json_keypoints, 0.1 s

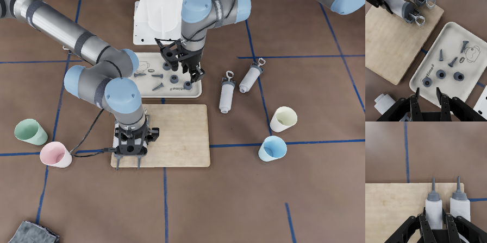R 584 -89 38, 1 0 -100, -6 -100 0, 44. L 342 95 74, 0 0 -100, -87 -49 0, 51. Camera 861 11 809, -41 6 -91, 6 100 4
{"right": {"points": [582.5, -88.6, 157.8, 585.9, -56.6, 37.8, 582.2, -120.7, 37.8]}, "left": {"points": [342.2, 94.8, 194.3, 311.5, 78.1, 74.2, 373.0, 112.5, 74.4]}}

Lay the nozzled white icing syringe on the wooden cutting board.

{"right": {"points": [583.2, -88.8, 157.4, 585.3, -76.8, 37.4, 584.0, -100.6, 37.4]}, "left": {"points": [342.4, 94.8, 190.5, 312.0, 78.4, 70.4, 373.0, 112.3, 70.6]}}
